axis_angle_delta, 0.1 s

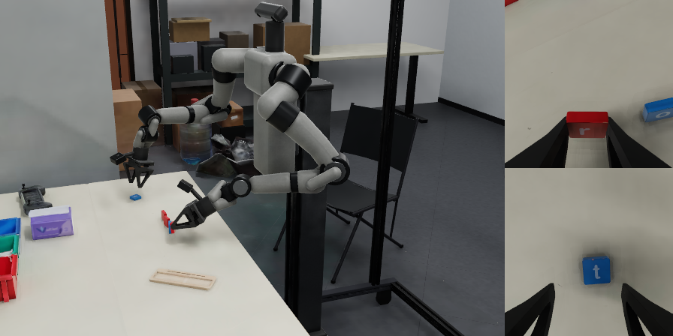R 450 -275 68, 22 5 -97, 38 -92 4, 56. L 393 97 57, 84 -19 -50, -35 -90 -24, 31. Base. Camera 731 1684 830, -33 -88 -34, -94 35 0

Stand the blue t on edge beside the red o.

right position: 0.1 -0.3 -0.4; rotation: -0.19 0.93 0.31 4.8; gripper: 5.7
left position: -0.2 -0.7 0.1; rotation: -0.72 -0.28 0.64 8.3; gripper: 0.0
